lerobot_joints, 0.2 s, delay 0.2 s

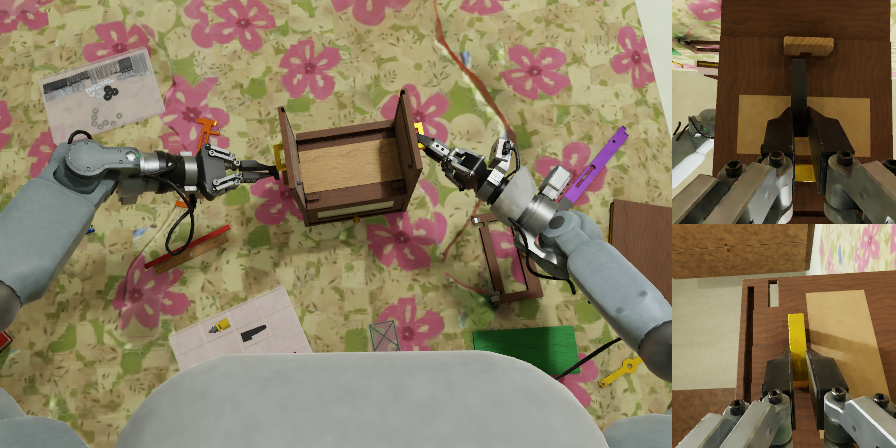R joints -47 51 -23 55 112 -27 -53, 499 -141 220, 60 80 1, 0 1 -100, 10. L joints 34 -49 25 -57 146 20 -58, 461 114 180, 13 -90 -42, 99 17 -4, 9. Camera 97 6 1200, 26 0 -97, -2 -100 0
{"right_j1.pos": -46.7, "right_j2.pos": 51.3, "right_j3.pos": -22.8, "right_j4.pos": 54.7, "right_j5.pos": 111.6, "right_j6.pos": -27.5, "right_j7.pos": -53.0, "right_grip.pos": 10, "left_j1.pos": 34.5, "left_j2.pos": -48.7, "left_j3.pos": 24.8, "left_j4.pos": -56.6, "left_j5.pos": 146.2, "left_j6.pos": 20.2, "left_j7.pos": -58.0, "left_grip.pos": 9}

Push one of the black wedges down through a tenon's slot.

{"right_j1.pos": -46.7, "right_j2.pos": 51.3, "right_j3.pos": -22.8, "right_j4.pos": 54.7, "right_j5.pos": 111.6, "right_j6.pos": -27.5, "right_j7.pos": -53.0, "right_grip.pos": 0, "left_j1.pos": 33.2, "left_j2.pos": -51.5, "left_j3.pos": 25.1, "left_j4.pos": -53.0, "left_j5.pos": 146.8, "left_j6.pos": 23.7, "left_j7.pos": -58.9, "left_grip.pos": 0}
